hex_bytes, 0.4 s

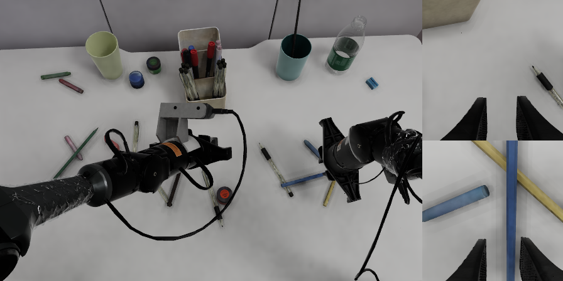R 244 777 270, -5 99 14, 26 15 -95, 21. L -5 727 302, 46 72 51, 88 -41 -23, 20. Camera 838, 0 92 39, 100 0 0

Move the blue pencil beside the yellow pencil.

7FA7F17F88078047F8CAC6FE7A787194B56F5EECAE
